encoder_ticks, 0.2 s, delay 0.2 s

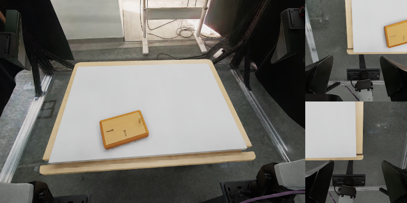R joints -12 85 111 -86 -5 -11, 277 -363 329, 51 -1 -86, -1 -100 1, 87. L joints 10 84 110 -87 5 11, 275 350 326, 49 -1 -87, -3 -100 -1, 87. Camera -42 44 574, 61 -8 -79, -8 -100 4
1908,3015,3309,1069,1987,1928,87,2163,3009,3303,1060,2109,2169,87

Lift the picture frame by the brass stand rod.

2001,2981,3217,1116,2006,1948,45,2163,3009,3303,1060,2109,2169,87
